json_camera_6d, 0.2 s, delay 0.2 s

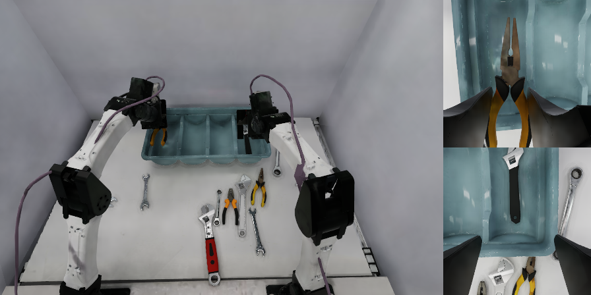R 125 -53 838, -2 -12 99, 100 -2 1, 92. L -238 -85 860, 7 -6 100, 100 -6 -8, 45. Camera 799, 0 -62 -79
{"right": {"position": [0.125, -0.053, 0.838], "rotation": [-0.020, -0.992, -0.125, 1.000, -0.022, 0.013], "gripper": 0.092}, "left": {"position": [-0.238, -0.085, 0.860], "rotation": [-0.063, -0.997, -0.053, 0.995, -0.059, -0.076], "gripper": 0.045}}

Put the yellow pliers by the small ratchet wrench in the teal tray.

{"right": {"position": [0.122, -0.040, 0.841], "rotation": [-0.021, -0.997, -0.080, 1.000, -0.022, 0.014], "gripper": 0.093}, "left": {"position": [-0.240, -0.102, 0.877], "rotation": [-0.095, -0.993, -0.076, 0.992, -0.088, -0.091], "gripper": 0.000}}
